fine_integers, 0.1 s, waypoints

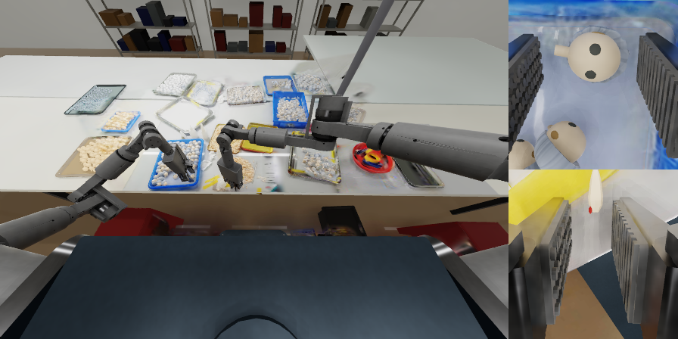R 379 96 20, -1 0 -100, -50 -87 1, 17. L 437 326 29, 1 -8 -100, -99 -12 -1, 44. Base. Head 0 57. Camera 62 2 675, 54 -1 -84, 0 -100 1
37868,9631,2014,30337,-8043,-211,1746,43738,32627,2857,23057,-20542,1023,4367,0,0,0,-3,9984

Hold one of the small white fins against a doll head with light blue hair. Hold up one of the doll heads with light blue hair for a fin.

37786,9668,1796,30217,-8165,-185,1669,43738,32627,2857,23060,-20506,988,4300,-84,27,-1,-2,9966
